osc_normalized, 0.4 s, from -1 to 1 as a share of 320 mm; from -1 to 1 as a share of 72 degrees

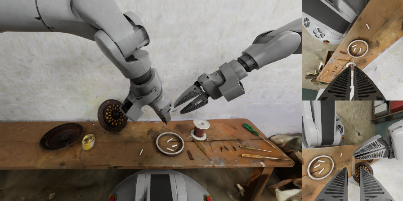R 284 -79 319, 7 72 -69, 2 69 72, 34. L 251 -20 281, 35 -32 -88, 79 61 9, 7. Base. Camera -126 27 595, 86 2 -51, 1 -100 -2

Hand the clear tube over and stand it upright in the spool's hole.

[0.003, 0.021, -0.009, 0.003, 0.000, 0.001, 0.92, 0.000, 0.000, 0.000, 0.000, 0.000, 0.000, 0.94, 0.000, 0.000, 0.000]
